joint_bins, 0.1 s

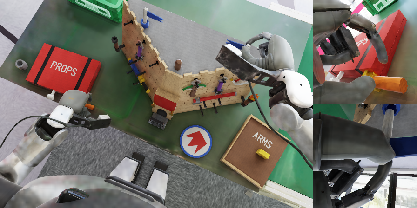R joints -90 -37 89 -92 -17 1 39, 556 -149 390, 18 47 -87, 98 -15 12, 10, tips 96 106 119, 78 138 116, 44 105 59, 26 112 67, 5 111 69. L joints 16 18 -12 -116 -73 -39 25, 291 303 51, 0 18 -98, -100 -3 0, 27, tips 47 -103 136, 37 -155 131, 12 -108 69, -7 -113 76, -29 -111 74. Camera 183 -33 974, 22 9 -97, 36 -93 0

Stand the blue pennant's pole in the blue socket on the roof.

129 128 128 128 128 128 128 0 128 128 128 128 128 128 128 128 128 128 128 128 128 128 128 128 128 128 128 128 128 128 85 128 128 128 128 128 128 128 128 128 128 128 128 128 128 128
